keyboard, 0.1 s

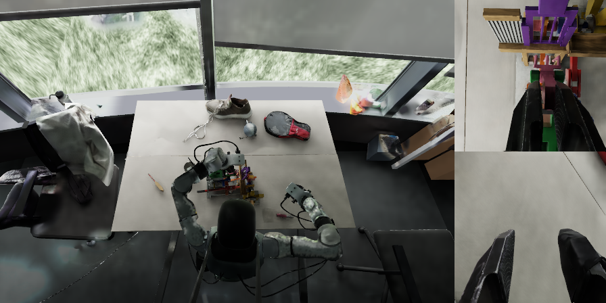R 331 1028 334, -19 71 67, 62 -44 64, 35. L 48 981 411, 42 90 2, 4 1 -100, 9. Camera 1154, 2 89 46, 100 -2 0

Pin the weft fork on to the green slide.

R> a4 f5 s7 k3 q2 l2 L> x9
